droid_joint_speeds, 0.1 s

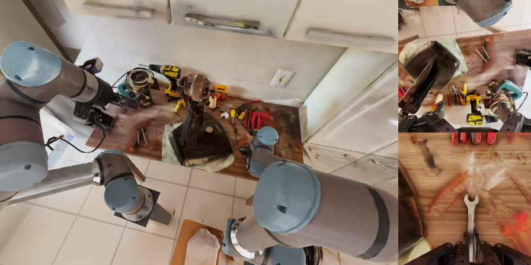R joints 91 -81 139 -156 -89 -183, 409 -161 22, 15 2 -99, 9 -100 0, 11. L joints 49 -147 113 -79 -72 -36, 262 357 436, 48 -2 -88, 3 100 0, 88. Camera -42 -6 911, 49 15 -86, 31 -95 1

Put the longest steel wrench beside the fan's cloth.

[0.00, 0.00, 0.00, 0.00, 0.00, 0.00, 1.00, 0.00, 0.00, 0.00, 0.00, 0.00, 0.00, 0.00]
